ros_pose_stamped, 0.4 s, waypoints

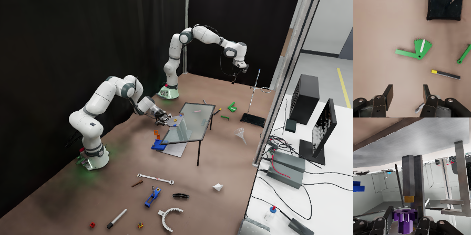R 294 -8 111, 93 -36 -4, 36 91 18, 40. L 598 636 281, -5 2 -100, 4 -100 -2, 51. Camera 954 -1103 1122, -39 70 -60, 88 48 0
right_pose: {position: {x: 0.2940, y: -0.0084, z: 0.1114}, orientation: {x: 0.198, y: 0.694, z: -0.064, w: 0.689}}
right_gripper: {position: 0.0404}
left_pose: {position: {x: 0.5977, y: 0.6357, z: 0.2809}, orientation: {x: -0.999, y: -0.019, z: 0.026, w: 0.008}}
left_gripper: {position: 0.0513}

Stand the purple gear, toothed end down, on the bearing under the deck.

right_pose: {position: {x: 0.2993, y: -0.0153, z: 0.1214}, orientation: {x: 0.182, y: 0.696, z: -0.070, w: 0.692}}
right_gripper: {position: 0.0002}
left_pose: {position: {x: 0.5973, y: 0.6355, z: 0.2808}, orientation: {x: -1.000, y: -0.018, z: 0.024, w: 0.008}}
left_gripper: {position: 0.0508}
